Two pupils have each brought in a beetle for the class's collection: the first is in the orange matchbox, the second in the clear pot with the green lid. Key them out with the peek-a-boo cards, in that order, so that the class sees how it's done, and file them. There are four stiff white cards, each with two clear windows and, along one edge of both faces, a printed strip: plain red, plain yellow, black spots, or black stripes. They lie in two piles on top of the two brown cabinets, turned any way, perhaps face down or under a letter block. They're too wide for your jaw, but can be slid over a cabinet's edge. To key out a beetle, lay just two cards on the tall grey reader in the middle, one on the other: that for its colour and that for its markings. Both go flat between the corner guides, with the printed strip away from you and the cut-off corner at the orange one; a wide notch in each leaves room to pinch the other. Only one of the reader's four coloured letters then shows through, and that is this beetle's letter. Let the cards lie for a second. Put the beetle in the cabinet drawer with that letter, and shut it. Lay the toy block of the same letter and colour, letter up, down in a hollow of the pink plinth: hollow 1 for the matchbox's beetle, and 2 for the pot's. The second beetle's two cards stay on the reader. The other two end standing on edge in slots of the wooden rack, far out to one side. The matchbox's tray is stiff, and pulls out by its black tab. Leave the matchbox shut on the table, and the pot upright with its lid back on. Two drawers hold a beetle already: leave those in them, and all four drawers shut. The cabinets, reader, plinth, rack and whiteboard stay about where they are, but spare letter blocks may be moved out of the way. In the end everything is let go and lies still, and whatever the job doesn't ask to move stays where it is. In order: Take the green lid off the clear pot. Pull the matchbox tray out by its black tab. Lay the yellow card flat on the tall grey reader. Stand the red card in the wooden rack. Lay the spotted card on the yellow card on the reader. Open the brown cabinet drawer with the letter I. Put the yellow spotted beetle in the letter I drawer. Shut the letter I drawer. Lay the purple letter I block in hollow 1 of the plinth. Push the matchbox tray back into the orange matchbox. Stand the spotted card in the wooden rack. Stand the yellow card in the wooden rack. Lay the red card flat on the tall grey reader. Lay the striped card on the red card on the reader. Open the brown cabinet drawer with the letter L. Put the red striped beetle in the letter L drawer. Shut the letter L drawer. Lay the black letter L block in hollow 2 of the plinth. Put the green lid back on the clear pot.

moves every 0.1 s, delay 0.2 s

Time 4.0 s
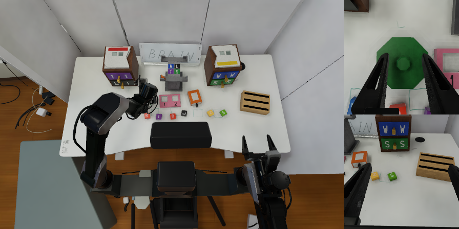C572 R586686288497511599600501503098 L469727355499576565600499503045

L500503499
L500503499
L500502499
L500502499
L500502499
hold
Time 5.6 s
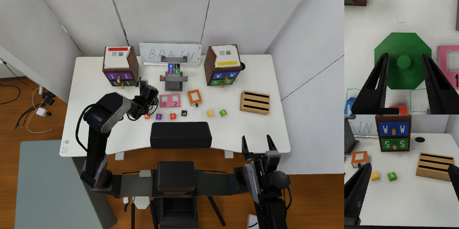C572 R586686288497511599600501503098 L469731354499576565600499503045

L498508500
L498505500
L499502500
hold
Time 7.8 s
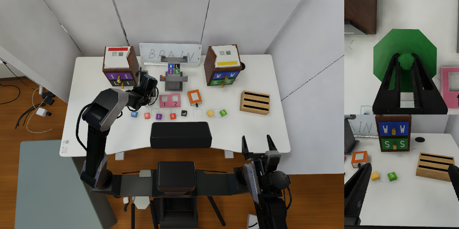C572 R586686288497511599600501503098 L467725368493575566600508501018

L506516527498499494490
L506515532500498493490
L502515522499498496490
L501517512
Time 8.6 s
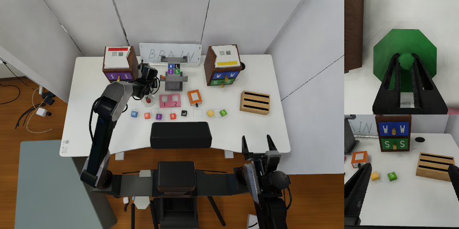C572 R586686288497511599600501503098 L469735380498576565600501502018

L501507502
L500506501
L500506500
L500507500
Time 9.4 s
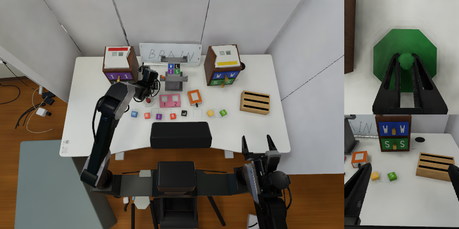C572 R586686288497511599600501503098 L470741381498576565600500502018

L500502499
L500502499
L500502499
L500502499
L500502499
L500502499
L500502499
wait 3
R500500500500500500460 L500502500499500500523
R500500500500500500460 L500501500499500500523
R500500500500500500460 L499501500499500500518
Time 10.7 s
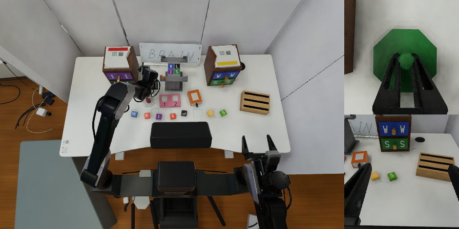C572 R586686288497511599600501503090 L470741381499575566600500503020

R500500500500500500467 L498501499
R500500500500500500479 L498501499
R500500500500500500493 L498501499
hold
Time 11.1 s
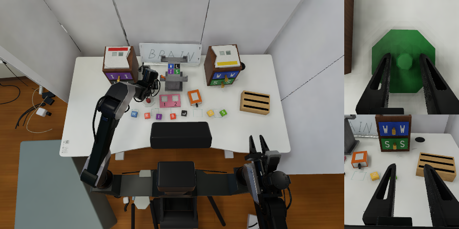C572 R586686288497511599600501503031 L470741382499576565600499502039

hold
hold
R498492508496499501500 L500490500
R496484516492497502500 L501479500501500500500
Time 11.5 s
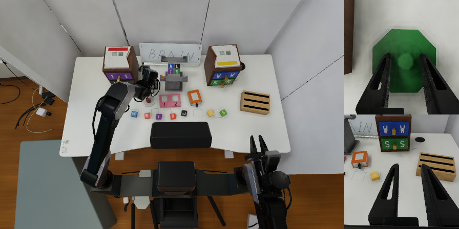C572 R586686288497511599600501503031 L470741381499576565600499502039

R493485527489497503500 L504473493504504498500
R490490534487496502500 L507468486507507496500
R494495536485499501500 L507466482507509496500
R489500537486497501500 L514469484507511495500
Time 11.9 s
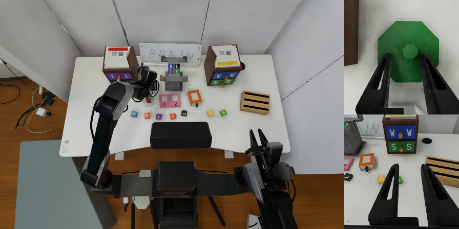C572 R584679295492517598600504507031 L468739377500578563600500501039

R483504537487496501500 L521474485508513495500
R479508536487494500500 L523479485508514496500
R482511535489497499500 L525482487507514496500
R481514534490498499500 L526483490507513496500
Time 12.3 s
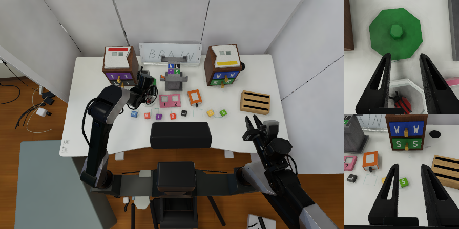C572 R580677308488532594599507510031 L472733370513574566599495486039

R480517533489497499500 L528483491507513496500
R479519531490497498500 L530485491506514496500
R479522529491497498500 L531486493507514496500
R478525528491497498500 L531487494507513496500
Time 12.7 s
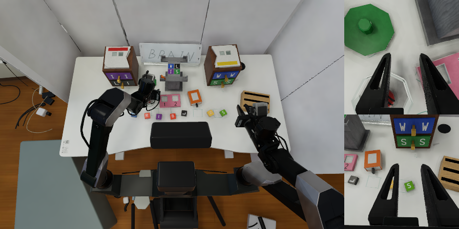C572 R572681322486543589599508512031 L482731364530570565594492466039

R478526526492498498500 L532488493507513497500
R477528523493498498500 L533488493507514497500
R477530521492498498500 L534488493507514496500
R478532519492498497500 L533488494507513496500
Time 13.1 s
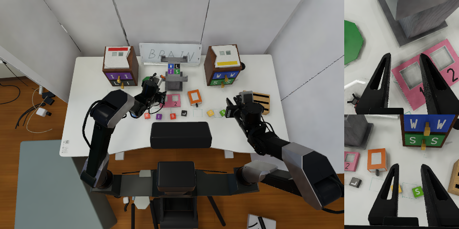C572 R564689332484551585599507514031 L493729360544565562586491449039

R478532518493498497500 L533488495507514496500
R478533516494498498500 L533488495507514496500
R478534513494498498500 L532489496507513496500
R478537511494498497500 L533489496507513496500
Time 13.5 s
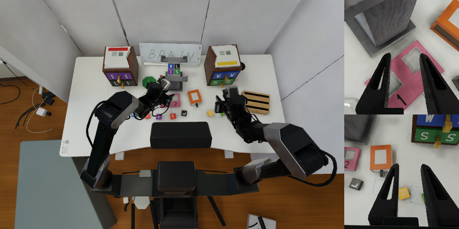C572 R557698339483557581599506516031 L502728357555561557576490436039

R478537510494497497500 L532490496507513496500
R479538507494497497500 L531491497507513497500
R480538505494498497500 L531492498507514497500
R481539504494498497500 L530493498507514496500
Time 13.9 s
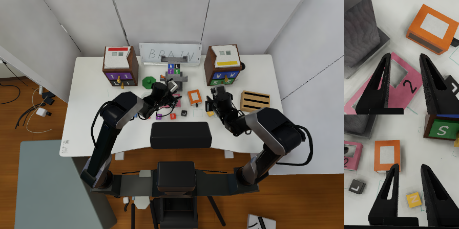C572 R548710343483562577598504519031 L513728355566557549564492423039

R482539502495498497500 L529494500507513496500
R483539500495499497500 L527496501506512496500
R484537499495498497500 L525496502506512496500
R489527499497498497500 L519495502505508497500
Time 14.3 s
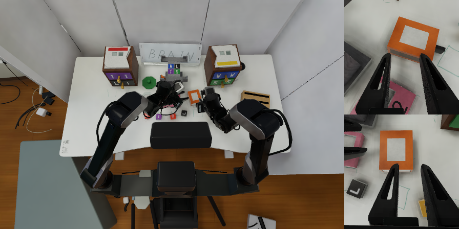C572 R541723345483567572598503521031 L522728354576552539548494413039

R495522498 L518497505505509497500
R497519498498500499500 L520496506506512496500
R498518498 L519498509506510496500
R498515498 L514498508505507497500
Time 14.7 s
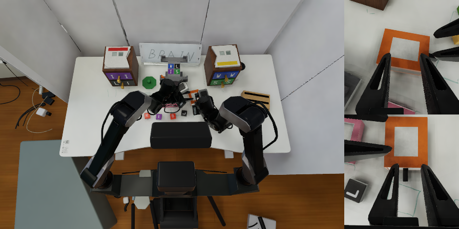C572 R537733345483569570597501522031 L530730354584548527533496406039

R498508498 L509499507504504498500
R499504499 L507499505504503498500
L506498504504503498500
L506498505504502498500
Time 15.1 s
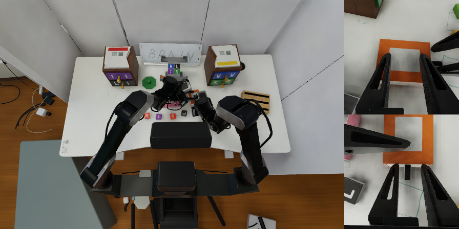C572 R537737344484571569597501522031 L533733355586546522526497404039

L506498505504502497500
L506497505504503497500
L505495504504502498500
L504493504504501499500
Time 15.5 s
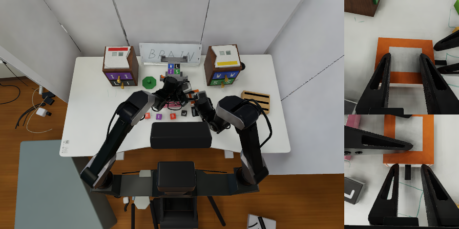C572 R537737344484571569597501522031 L534735355587545520524497403039

L504493502504500499500
L504493502503500499500
L504492502503501498500
L504492502503501498500
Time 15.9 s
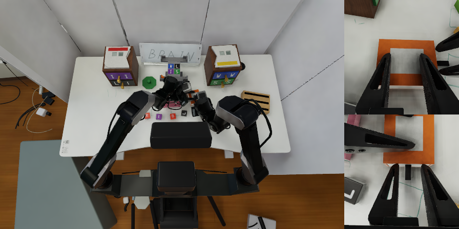C572 R537737344484571569598501522031 L534735356587545519523498403039

L503493502503500499500
L503494501
L502495501
L501497501
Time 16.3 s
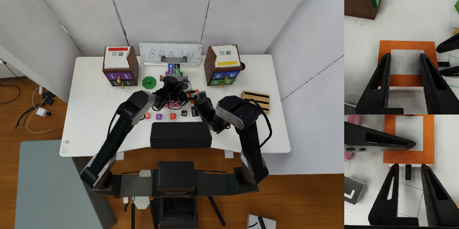C572 R537737344484571569598501522031 L534735356587544520523499403039

L501497500
L500498500
hold
hold
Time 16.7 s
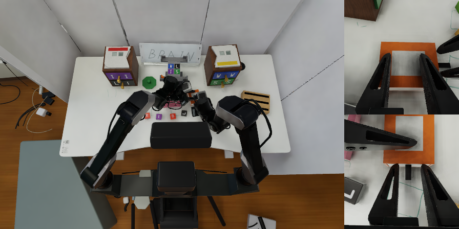C572 R537737344484571569598501522031 L534734357588544520523500403039

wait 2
R499503499 L499504499
R499506499 L499507498
R500512499 L499510498
R501515498 L500511499
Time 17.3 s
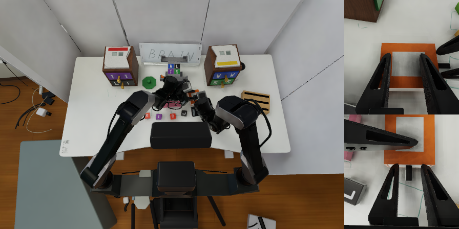C572 R537737345484570569598501522031 L534734357588543521523500403039

R502515498 L500511499
R502510498 L500511500
R502504499 L499513499
R502501500 L498516499
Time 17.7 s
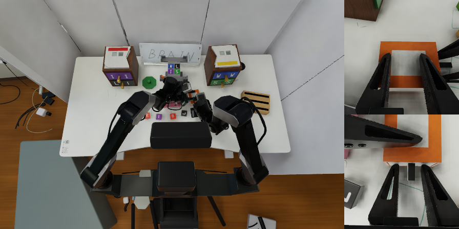C572 R536742344484570569598501522031 L535735357588542521523501403039

L498516498
L497519498
L497522497498500502500
L496523497497500503500
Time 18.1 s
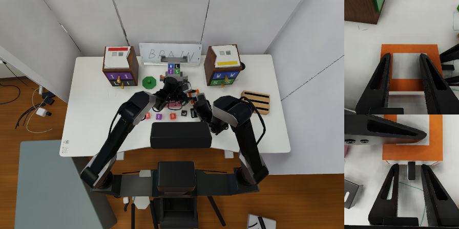C572 R536742344484570569598501522031 L535735357589540521522502403039

L496523496496499504500
L495523495496499504500
L494523495496499504500
L494523495496499504500
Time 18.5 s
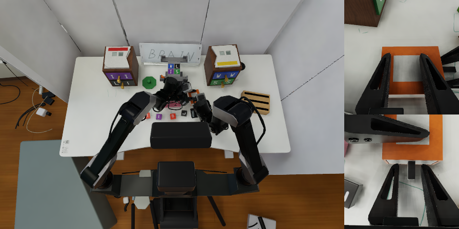C572 R536742344484570569598501522031 L536735358590539521522503402040

L494522495496499504500
L494523495496499504500
L494523495496499505500
L495522495496499504500
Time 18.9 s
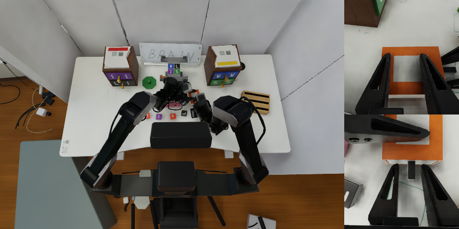C572 R536742344484570569598501522031 L536735358590538521522504402040

R499500500500499500470 L495521495496499504500
R499500500500499500470 L495522495495499504500
R500500500500500500485 L495522495495499504500
R499500500500500500493 L495522495495499505500
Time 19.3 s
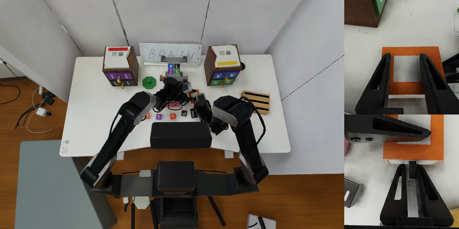C572 R536742344484570569597500523012 L536735358590538522522504402040

R499500500500500500493 L495522495495499505500
R500500500500500500493 L494522495496499504500
R501499495 L494522495496499504500
R501498490 L494521495496499504500
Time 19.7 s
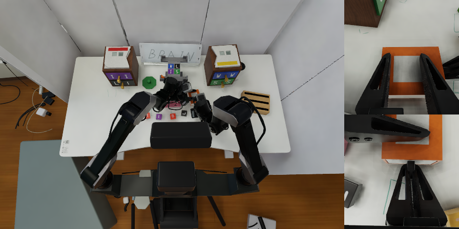C572 R537742344484570569597500523008 L536735358590538521522504402040

R505499482 L495521495496499504500
R504499477 L494522495495499504500
R503500483 L494522495495499504500
R503500486 L494521495496499504500
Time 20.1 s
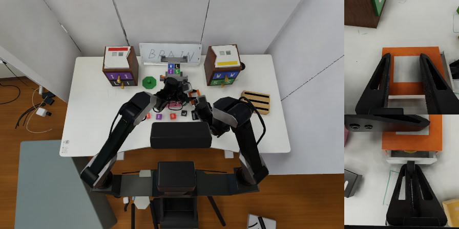C572 R538742339484570569597500522008 L537735357590538521521504402040

R503500486 L494521495496499504500
R503501485 L494522496495499505500
R503501487 L494522496495499505500
R502501492 L494521496496499504500
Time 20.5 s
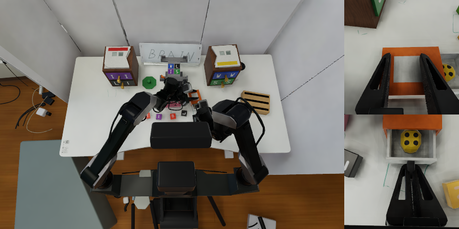C572 R539742335484570569597500522008 L537735357590538521521504402040

R501501492 L494521496496499504500
R502501491 L494522496496499504500
R502501490 L494522496496499504500
R502501490 L494521496496499504500
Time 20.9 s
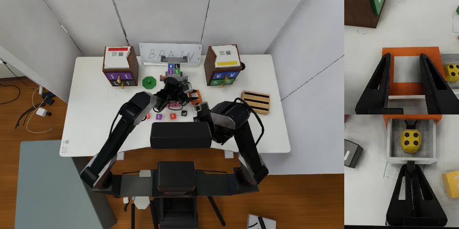C572 R540742332484570569597500523008 L537735357590538521521504402040

R502501491 L493521496496499504500
R501501494 L494522496496499504500
R500501497 L494522496496499504500
R500501498 L494522496496499504500
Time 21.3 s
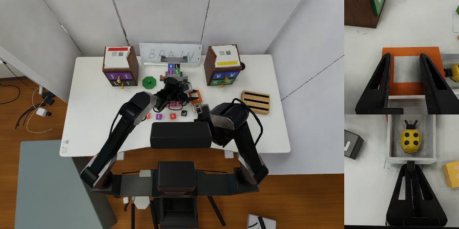C572 R540742330484570569597500523008 L537735357590538521521504402040

L493521496496499504500
L494522496496499504500
L494522496496499504500
L493521496496499504500
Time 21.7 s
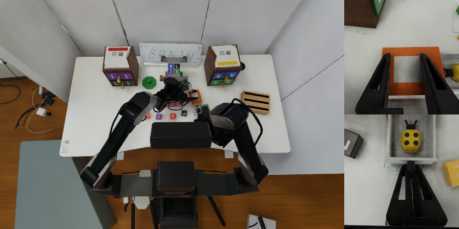C572 R540742329484570569597500522008 L537735357590538521521504402040

L493521496496499504500
R500500499500500500523 L494522496496499504500
R500500500500500500523 L494521496496499504500
R500500500500500500516 L494521496496499504500
L493522496496499504500
L493522496496499504500
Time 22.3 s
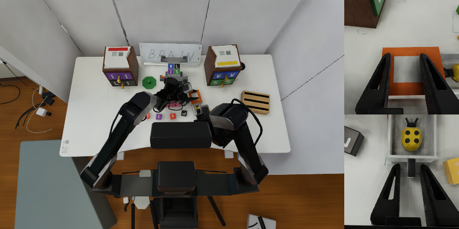C572 R540742329484571569597500522029 L537735357590538521521504402040

L494521496496499504500
L494521496495499505500
R500490502 L494508495495499505500
R500480502 L494495494495499505500
R502466513503496498500 L495482494496499503500
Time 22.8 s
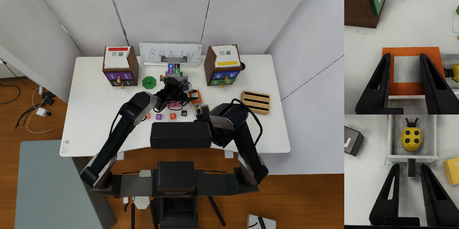C572 R541742328485572568597499522029 L537735357589540521522503402040

R505459522505492494500 L498470498
R510460529506490492500 L501472502
R511464531506489492500 L503477504503500498500
R509476522505494495500 L502486503
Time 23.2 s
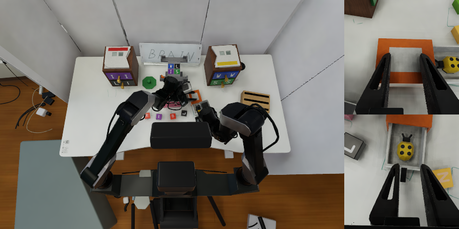C572 R542732332484572567594491532029 L534733355587546519522499403040

R509477521505494495500 L502492501
R512476522504489491500 L502492502
R511480520504494494500 L502492502
R511477521505494495500 L502493501
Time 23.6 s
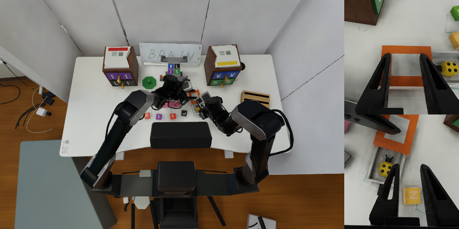C572 R545724341482571568587478545029 L534730356587545520523500403040

R513476522505489491500 L502495501
R513480519504494494500 L501497501
R511478519505493494500
R514477521505489490500
